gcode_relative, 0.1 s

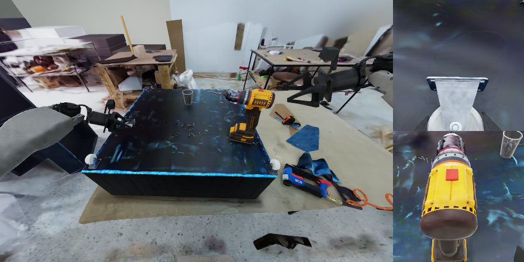R 550 -259 250, 31 85 -44, 94 -34 0, 89. L 627 404 49, 28 -78 -57, -94 -35 1, 37. Base. Head 0 43. Camera 157 62 450, 72 0 -69, -1 -100 -1

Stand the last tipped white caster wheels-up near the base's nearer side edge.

T1 G91 G1 X0.0 Y0.0 Z0.0 A0.0 B0.0 C0.0 S89.6
T2 G91 G1 X0.0 Y0.0 Z0.0 A0.0 B0.0 C0.0 S29.9
